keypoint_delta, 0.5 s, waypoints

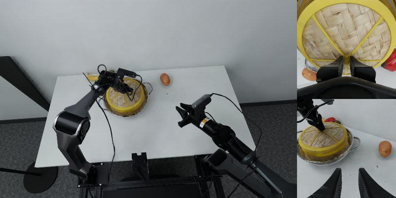R 134 657 325, -57 39 72, 79 3 61, 20. L -152 772 495, 12 94 33, -94 0 35, 13. Camera 914, -1 87 49, 100 2 0

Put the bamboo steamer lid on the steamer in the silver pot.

R500500500496500497504500503 L501507500514500494489500504
